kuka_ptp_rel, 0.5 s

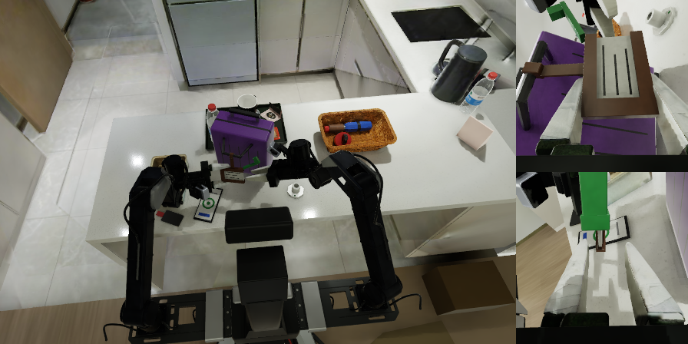R joints 24 130 -63 -37 49 -2, 404 -2 155, 20 93 -32, 86 -32 -39, 32. L joints -11 141 -60 -70 -72 80, 424 88 144, 11 -99 -6, -41 1 -91, 58. Camera -155 9 1018, 55 -3 -83, -9 -100 -2

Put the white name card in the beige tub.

R: PTP_REL {A1 0.18, A2 0.03, A3 -0.02, A4 -0.18, A5 -0.21, A6 0.20}
R: GRIP(31.5)
L: GRIP(17.0)
